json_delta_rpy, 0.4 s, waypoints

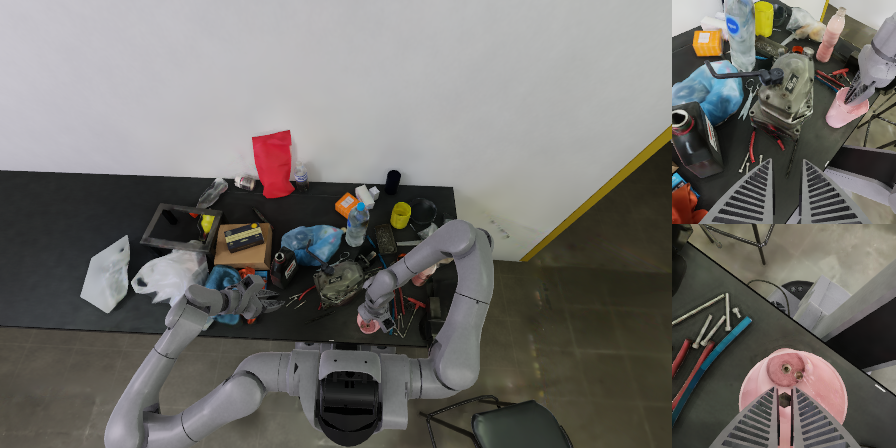R 261 -90 119, 0 0 -100, -57 82 0, 12. L 258 239 330, 29 -51 -81, -76 -64 12, 26. Camera -97 23 1524, 48 2 -88, 4 -100 0

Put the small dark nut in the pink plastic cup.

{"right": {"position": {"x": -6.9, "y": 1.3, "z": -74.1}, "rotation": {"roll": 0.0, "pitch": 0.1, "yaw": 0.4}, "grip": 0.00}, "left": {"rotation": {"roll": 0.1, "pitch": 0.0, "yaw": 0.1}}}
